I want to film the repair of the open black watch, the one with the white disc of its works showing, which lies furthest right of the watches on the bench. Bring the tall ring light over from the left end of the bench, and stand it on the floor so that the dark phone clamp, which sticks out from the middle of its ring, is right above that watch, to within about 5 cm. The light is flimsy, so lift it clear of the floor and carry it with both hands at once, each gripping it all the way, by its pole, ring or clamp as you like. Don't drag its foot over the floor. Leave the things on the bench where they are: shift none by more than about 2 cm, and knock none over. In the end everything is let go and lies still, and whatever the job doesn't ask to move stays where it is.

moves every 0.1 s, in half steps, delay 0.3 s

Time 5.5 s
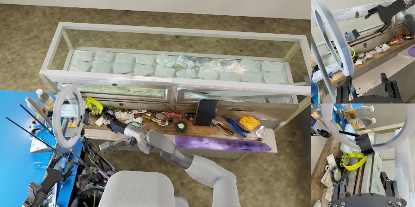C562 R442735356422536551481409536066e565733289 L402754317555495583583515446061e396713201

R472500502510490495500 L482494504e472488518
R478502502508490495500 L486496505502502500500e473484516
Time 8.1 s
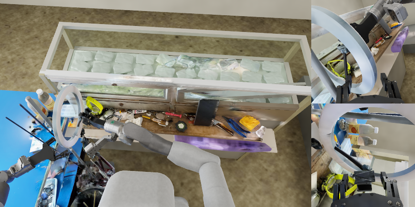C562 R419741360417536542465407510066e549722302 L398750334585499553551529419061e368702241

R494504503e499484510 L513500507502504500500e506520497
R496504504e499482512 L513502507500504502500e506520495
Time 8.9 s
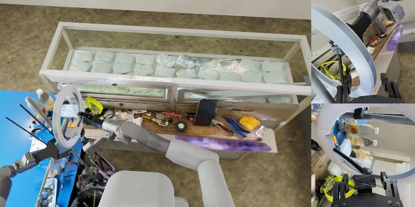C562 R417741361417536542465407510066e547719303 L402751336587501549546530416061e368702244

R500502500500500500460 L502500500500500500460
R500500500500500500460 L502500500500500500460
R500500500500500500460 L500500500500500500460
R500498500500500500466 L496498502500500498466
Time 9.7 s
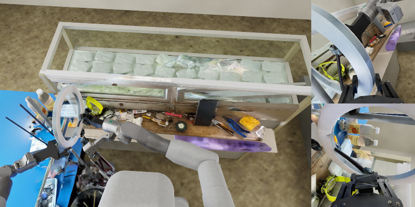C562 R417742361417536542465407511034e547719303 L402751335588501548545529416035e368702244

L498498502
L498498502
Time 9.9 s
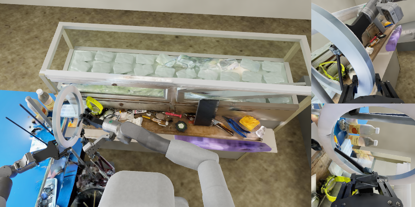C562 R417742361417536542465407511034e547719303 L402751335588501548546529416035e368702244

L498498502
hold
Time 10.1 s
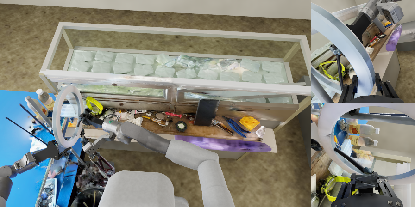C562 R417742361417536542465407511034e547719303 L402751335588501548546529416035e368702244

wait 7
R500492500 L498492502
R500486500502498502490 L498486502502500502490
R501472494504498504490 L498472496504498502490
R499462490503498506490 L499462490506498503490
R504456482503500506490 L504456482504498502490e504484452
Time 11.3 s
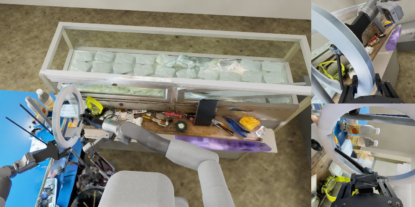C562 R417742361417537541464407511034e547719303 L402751335588502548545529416035e367701244

R508456479 L508454477e511494441
R516460473e529484509 L519456471
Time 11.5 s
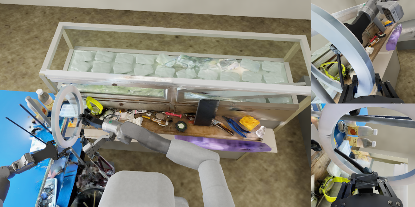C562 R417739359416535541466407510034e548719303 L402749334587503549546530416036e367698242

R524466476e535482509 L528462472
R536478481 L538474477
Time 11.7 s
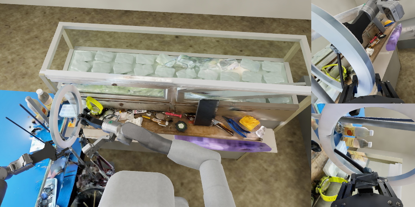C562 R418735357415534541467406509034e550719304 L402745332587504549545532417036e367697238

R543488486 L546484482
R553494490 L557490489
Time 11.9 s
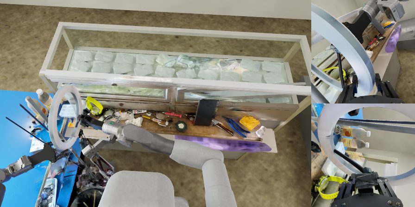C562 R419731354415533541467406509034e553717304 L404742330587504549546532417036e368696233

R559496495 L563492491
R567494496 L569492494
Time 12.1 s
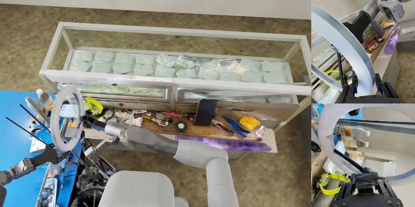C562 R423730352415533541467406509034e557717304 L408740327587504549546532417036e370696229

R571494496 L575490492502500498490
R544494498 L549492494e516520473
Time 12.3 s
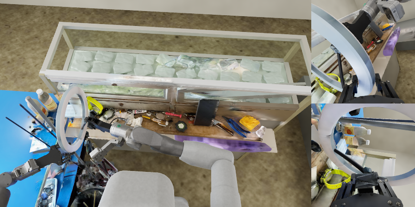C562 R429730352415534541467406509034e562717303 L413740327587504549546532417036e370695226

R542494498502496502490 L549492494502498498490e519524471
R558496501 L565492495
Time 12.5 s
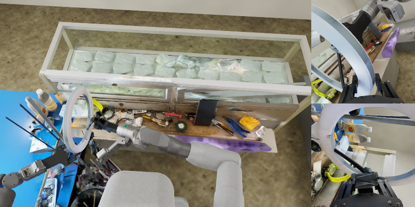C562 R436730351415534541467406509034e568717301 L420740326587504549546532417036e371696225

R552492500 L559490495502498496490
R550492500502498502490 L559492495500496496490
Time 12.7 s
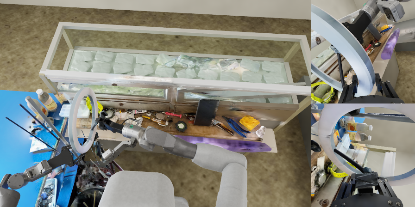C562 R440730350415534540467406509034e573717300 L425740325587505550546532417036e372697222

R560494501500494502490 L571494494500494498490
R558494501 L569492494502494496490e522524476
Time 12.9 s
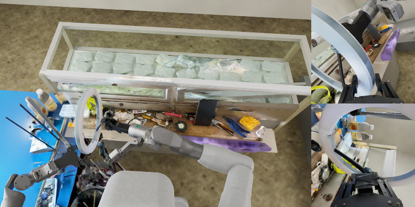C562 R446730350414534539467406508034e579716298 L431740325586505550546533418036e374699220

R556494503502496502490 L567494496502494496490e522528478
R562496505502494502490 L572494498502494496490
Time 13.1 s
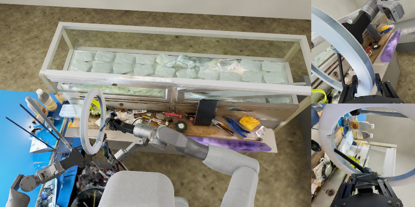C562 R452730350414534538467406508034e583715295 L437740325585505552548533418036e375700218

R562494507502494502490 L574494498502494496490
R562496507502494502490e539492467 L574494498500492496490
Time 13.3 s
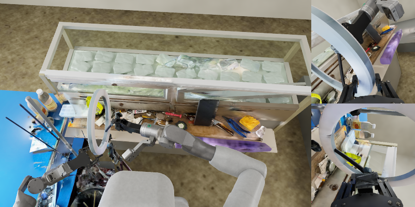C562 R457731350413534536466406507034e588714293 L443740324584505554550533420036e377702216

R563496509502492504490e535492467 L576494501500492498490
R563496511502492504490 L576494501500492496490
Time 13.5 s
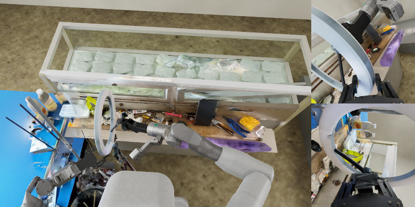C562 R464731350412534534466406506034e593712290 L450741324583504556552533421036e379704215

R563494513500494502490 L578492503502492496490
R565492514500494502490 L578490505502492496490
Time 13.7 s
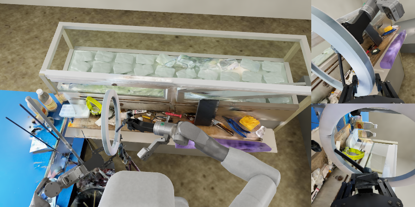C562 R470732350411534531466406505034e597711287 L457741324581505558554533422036e380707214

R563490513502494504490 L576488504502492496490
R563488515502494504490 L578486505502492496490
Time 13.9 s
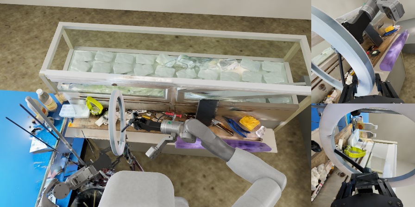C562 R476732351410534528466406504034e600710284 L464742324579505561556533424036e382710214

R565488516502494502490 L578486507500492496490
R559486515502494502490 L574484506500494496490
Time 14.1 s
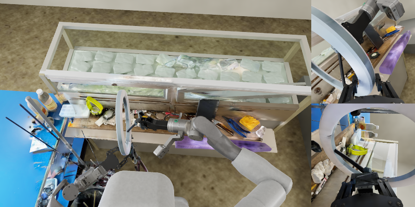C562 R483733351410534526465406503034e603708282 L471743325577505563558533426036e385715214

R559486515502494504490 L574484504502494496490
R563486515502494504490 L576482504502494496490
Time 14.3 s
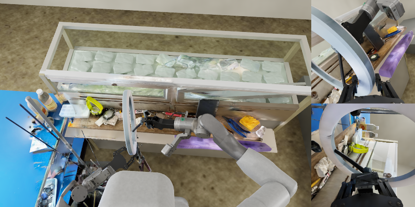C562 R489733352409534523465406502034e605706280 L478743325575505566561533428036e388720214

R553486515 L566482504502494496490
R555488513502496504490e507500489 L566484504503494494490
